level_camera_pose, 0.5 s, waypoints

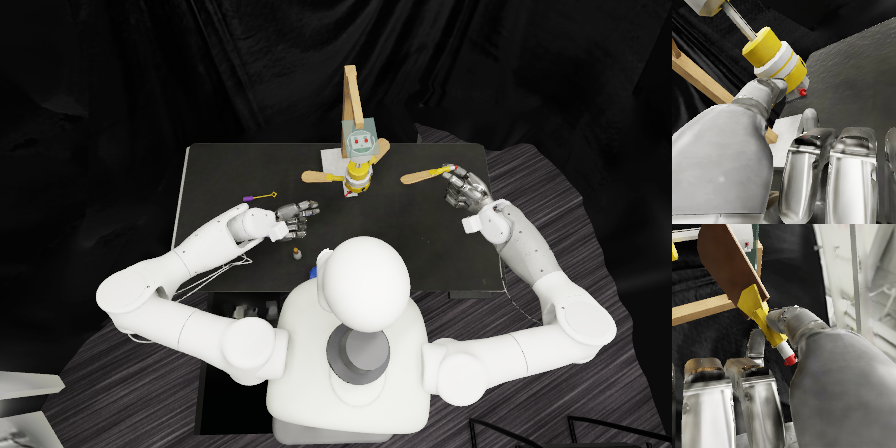R 307 898 489, -90 -35 25, 3 -63 -78, 12, tips -37 -91 196, -36 -110 197, -17 -80 100, 3 -81 93, 21 -87 83. L -51 1000 419, 94 -5 32, 8 100 -6, 30, tips -35 83 198, -34 122 198, -13 80 100, 8 81 93, 26 87 83. Camera 1275, 1 94 35, 100 -1 0
R577725372410465525503437422012t500500500i500500500m500500500r500500500l500500500 L487750355594495532508600494030t500500500i500500500m500500500r500500500l500500500

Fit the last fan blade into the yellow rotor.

R558717355404488475528468409000 L487750355594495532508600494032i500499500
